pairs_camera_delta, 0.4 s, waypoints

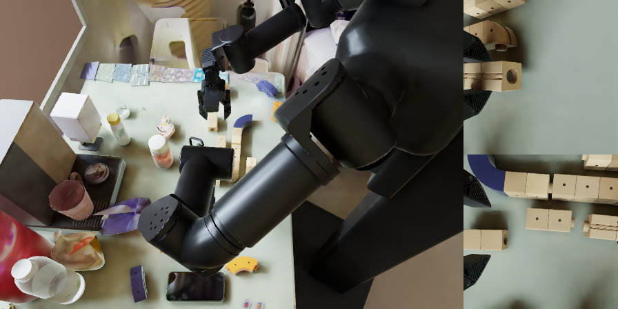R -58 -140 1157, 1 54 84, -100 1 1, 61. L -54 52 1075, 4 7 100, -100 -8 5, 33. Camera 986, 0 -53 -85

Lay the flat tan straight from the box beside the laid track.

R: position x=-14 y=-16 z=+16 rotation rx=+0.5 ry=+0.0 rz=+0.4 grip=+1 | L: position x=+0 y=+0 z=+1 grip=-10
